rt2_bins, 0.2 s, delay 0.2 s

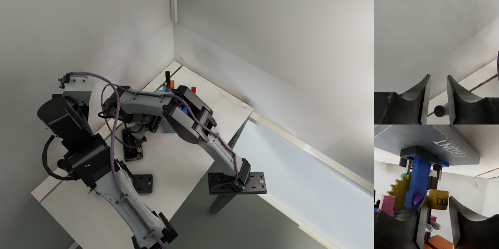R 273 60 93, 40 -49 -77, 63 76 -16, 31. L 130 317 307, 79 53 -30, 34 -79 -51, 23. Camera -192 -8 837, 47 -2 -88, -2 -100 1

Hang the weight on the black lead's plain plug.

0 128 126 128 129 128 128 210 128 128 128 128 128 128 186
